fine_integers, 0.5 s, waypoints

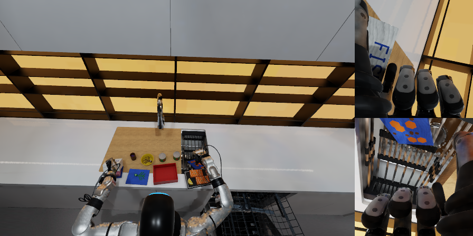R 391 -183 117, -4 16 -99, -98 -17 1, 51, tips -10 -63 143, -9 -129 145, 3 -82 91, 19 -84 92, 32 -91 84. L 321 378 118, 17 80 -58, 97 -23 -3, 65, tips -9 63 141, -9 144 141, 6 89 85, 19 95 84, 32 100 78. Camera -66 -42 963, 71 -1 -71, 1 -100 3
39133,-18284,11650,-23220,19533,2105,5138,-979,-6329,14336,-918,-12949,14508,337,-8246,9126,1868,-8413,9181,3194,-9112,8450,32133,37844,11828,-18652,-14572,-9321,6474,-931,6260,14066,-917,14376,14131,589,8879,8531,1894,9512,8448,3237,10015,7838

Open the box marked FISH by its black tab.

39162,-18281,11667,-23242,19480,2164,5407,-950,-6438,14332,-876,-12841,14505,338,-8246,9127,1868,-8413,9181,3195,-9111,8455,26321,37612,11517,-19987,-16728,-12016,6785,-882,6400,14070,-899,14335,14137,590,8879,8533,1892,9513,8442,3237,10015,7838
